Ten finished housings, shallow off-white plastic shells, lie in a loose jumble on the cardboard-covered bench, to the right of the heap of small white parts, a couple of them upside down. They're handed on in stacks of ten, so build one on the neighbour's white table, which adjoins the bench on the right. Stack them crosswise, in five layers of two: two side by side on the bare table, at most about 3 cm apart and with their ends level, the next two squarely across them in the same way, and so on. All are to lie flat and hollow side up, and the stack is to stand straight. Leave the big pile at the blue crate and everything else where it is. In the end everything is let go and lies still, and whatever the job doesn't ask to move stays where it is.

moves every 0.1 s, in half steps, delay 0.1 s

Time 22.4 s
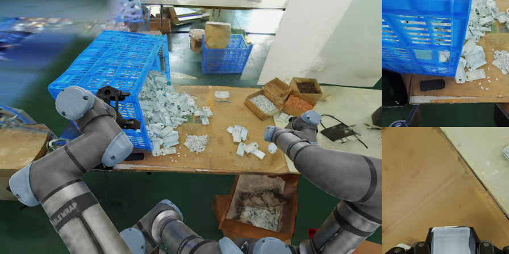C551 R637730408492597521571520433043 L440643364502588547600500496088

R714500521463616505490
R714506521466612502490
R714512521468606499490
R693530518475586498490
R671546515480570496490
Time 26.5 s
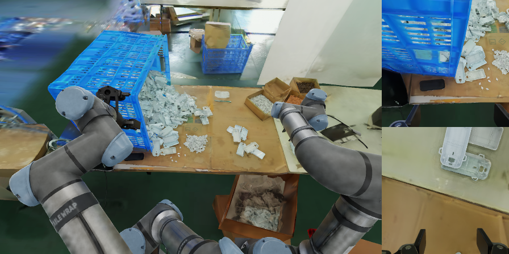C551 R646716409500600499524499403064 L440643364502588547600500496088

R272498471503460499500
R272498471503462499500
R294498471502470501500
R314498474502476501500
R368498481502484501500
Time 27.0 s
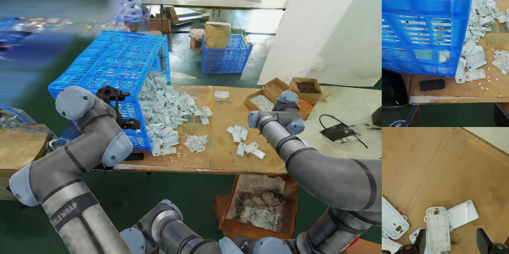C551 R612716405500600501543501410064 L440643364502588547600500496088

R414498486500490500500
R451498491
R476498494
R488498497
R495498498
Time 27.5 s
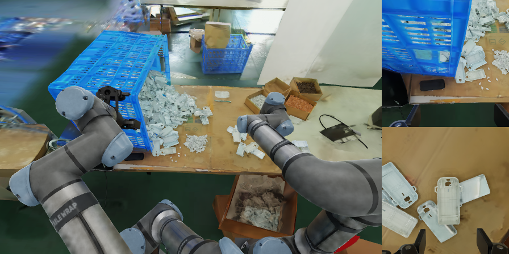C551 R596716403500600501549501413064 L440643364502588547600500496088

R497498497
R497498497
R497498497
R497498497
R499498497
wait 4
R510534507
R520572513
R524614520
R530648520
R523644517
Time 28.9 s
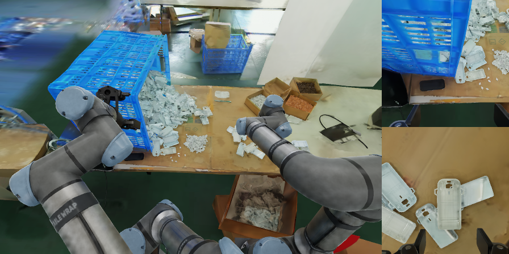C551 R597723404500600501550501413064 L440643364502588547600500496088

R517630510
R511598505
R505572502
R502546501
R502528501
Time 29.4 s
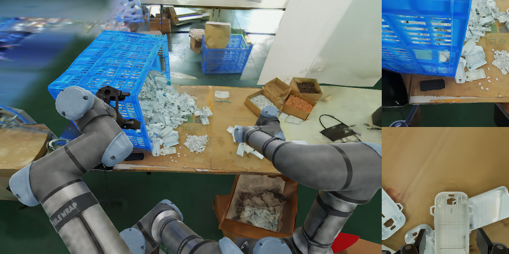C551 R599740406500600501550501413064 L440643364502588547600500496088

R502516501
R503510499
R503506499498500499460
R501504498498500499460
R500500500498500499460
